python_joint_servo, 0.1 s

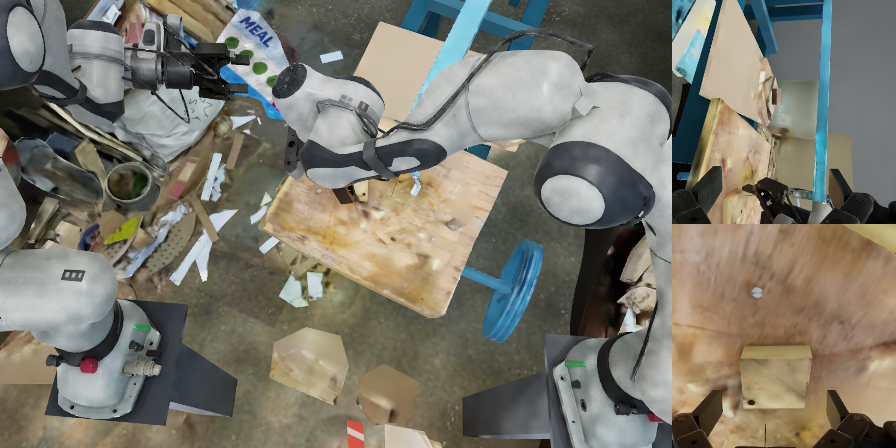R joints 43 45 18 -89 -25 111 -20, 367 22 33, 1 -35 -94, 100 3 0, 88. L joints 7 26 -2 -128 -87 101 63, 531 262 158, 14 -97 -18, 3 -18 98, 88. Camera -157 29 1057, 38 3 -92, 8 -100 1
right.servo_j([0.750, 0.785, 0.308, -1.546, -0.440, 1.946, -0.349])
right.gripper.move(0.088)
left.servo_j([0.122, 0.448, -0.043, -2.233, -1.521, 1.769, 1.094])
left.gripper.move(0.088)

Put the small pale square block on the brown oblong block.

right.servo_j([0.760, 0.819, 0.296, -1.534, -0.443, 1.966, -0.341])
